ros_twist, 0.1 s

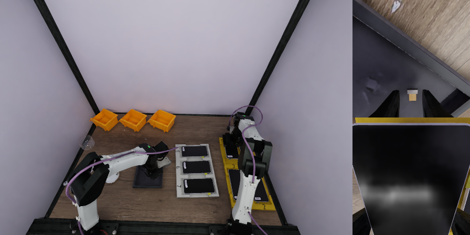R 448 -391 54, 5 0 -100, -2 -100 0, 76. L 260 66 36, 4 -4 -100, -79 -61 0, 22. Camera -83 -48 859, 69 0 -73, 2 -100 1

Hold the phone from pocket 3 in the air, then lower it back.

right_twist: {linear: {x: -0.002, y: 0.000, z: 0.008}, angular: {x: 0.00, y: 0.00, z: 0.00}}
right_gripper: {position: 0.035}
left_twist: {linear: {x: 0.003, y: 0.004, z: 0.003}, angular: {x: 0.00, y: 0.00, z: 0.00}}
left_gripper: {position: 0.022}
